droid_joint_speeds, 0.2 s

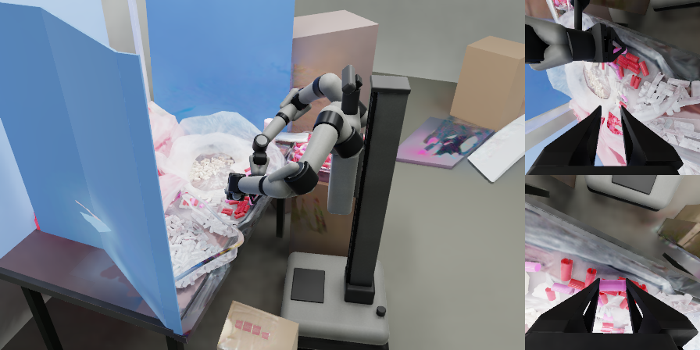R joints -43 42 -72 -109 -69 -35 -61, 344 -47 39, 15 3 -99, -22 98 0, 40. L joints -53 63 -70 -107 -55 -34 -3, 393 81 178, 20 -73 -66, 0 67 -74, 30. Camera 78 1514 1246, 12 -82 -56, -99 -14 0

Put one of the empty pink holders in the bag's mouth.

[0.00, 0.01, 0.01, -0.01, 0.01, 0.01, -0.01, 1.00, 0.00, 0.00, 0.00, 0.00, 0.00, 0.00, 0.00, 0.67]
